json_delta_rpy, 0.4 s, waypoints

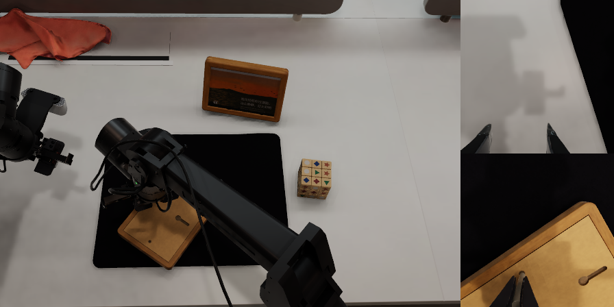R 373 86 63, 23 10 -97, 35 -94 -2, 6. L 428 284 105, 24 -8 -97, -35 -94 -1, 43. Camera 3 -23 857, 50 -4 -87, -2 -100 3

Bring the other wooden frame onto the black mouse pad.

{"right": {"position": {"x": 3.5, "y": -0.9, "z": -11.5}, "rotation": {"roll": -0.5, "pitch": -0.8, "yaw": -0.4}, "grip": 0.00}, "left": {"position": {"x": 0.1, "y": -0.1, "z": 0.1}, "rotation": {"roll": 0.0, "pitch": -0.1, "yaw": 0.0}, "grip": 0.48}}
